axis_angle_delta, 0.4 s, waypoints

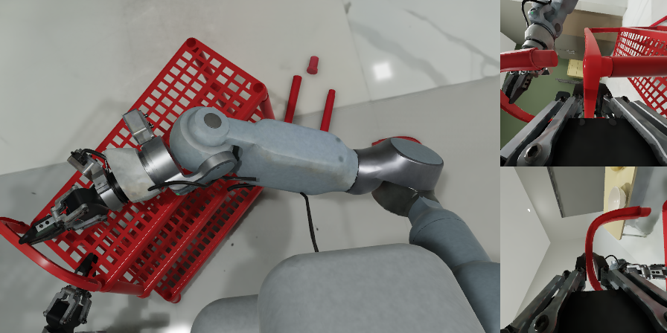R 209 390 590, -40 91 -9, -5 -12 -99, 14. L 188 339 438, 88 -47 5, -2 -16 -99, 18. Camera 69 80 1432, 25 -3 -97, -11 -99 0

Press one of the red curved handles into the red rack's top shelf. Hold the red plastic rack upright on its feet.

right position: 0.0 0.3 -0.5; rotation: -0.97 0.21 -0.08 0.7; gripper: 0.0
left position: -0.3 -0.2 -0.1; rotation: -0.33 0.71 -0.61 0.6; gripper: 0.0
